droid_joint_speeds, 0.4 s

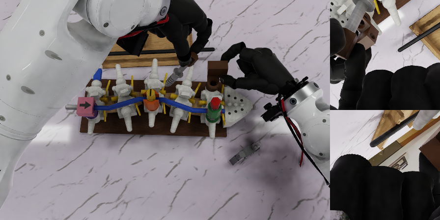R joints -80 -57 56 -70 -19 -31 -11, 472 -117 94, 3 98 -20, -100 3 3, 18, tips -12 -129 206, -5 -150 197, -24 -125 103, -9 -127 94, 10 -120 89. L joints 51 -77 -51 -93 47 4 -70, 438 -39 207, -55 -36 -76, 83 -31 -46, 14, tips 1 149 191, 4 161 184, -15 136 94, 0 135 82, 16 127 79. Camera 151 -2 700, 35 2 -93, 0 -100 -2

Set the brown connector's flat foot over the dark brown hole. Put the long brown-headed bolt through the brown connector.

[0.00, 0.00, 0.00, 0.00, 0.00, 0.00, 0.00, 1.00, 0.000, 0.000, 0.000, 0.000, 0.000, 0.000, 0.000, 0.000, 0.000, 0.000, 0.000, 0.000, 0.000, 0.000, 0.000, 0.02, -0.17, 0.04, 0.26, 0.07, 0.17, 0.08, 1.00, 0.000, 0.000, 0.000, 0.000, 0.000, 0.000, 0.000, 0.000, 0.000, 0.000, 0.000, 0.000, 0.000, 0.000, 0.000]
